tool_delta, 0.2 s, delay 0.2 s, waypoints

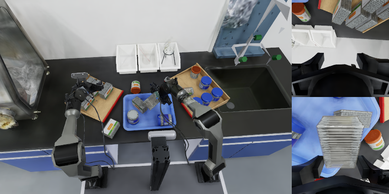R 60 899 597, -24 92 30, -66 -39 64, 68. L -305 770 602, 6 55 83, -100 10 1, 73. Camera 1032, -1 83 55, 100 1 0

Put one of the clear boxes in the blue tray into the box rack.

R529507476494512546483 L458483490488480553499
